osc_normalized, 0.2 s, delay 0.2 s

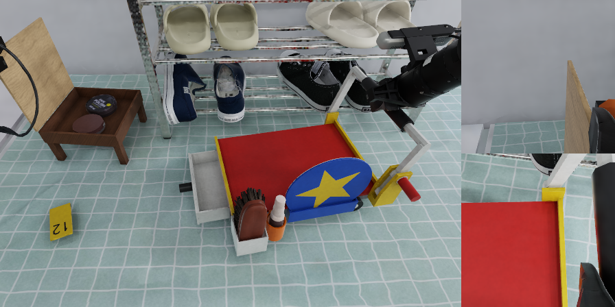R 451 -242 204, 56 10 -82, 17 -98 0, 25. L 516 473 299, 99 -12 -7, -12 -99 -6, 18. Camera 6 48 538, 69 0 -72, -1 -100 -1

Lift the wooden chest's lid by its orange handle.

[0.000, 0.000, 0.000, 0.000, 0.000, 0.000, 0.49, 0.005, 0.062, -0.008, -0.061, 0.002, 0.010, 0.70]
